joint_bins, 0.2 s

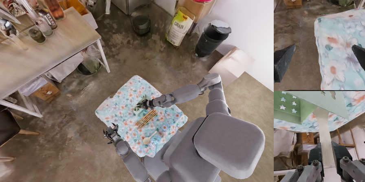R joints -29 33 -42 113 -116 19 -21, 462 -72 196, 61 47 -64, -60 80 2, 18. L joints 68 -72 -21 -101 -14 34 -2, 535 228 151, 80 -9 -59, -14 -99 -4, 88. Camera 216 200 1392, 26 -29 -92, -74 -67 0

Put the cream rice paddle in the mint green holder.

127 129 127 126 127 126 128 0 128 128 128 128 128 128 128 255
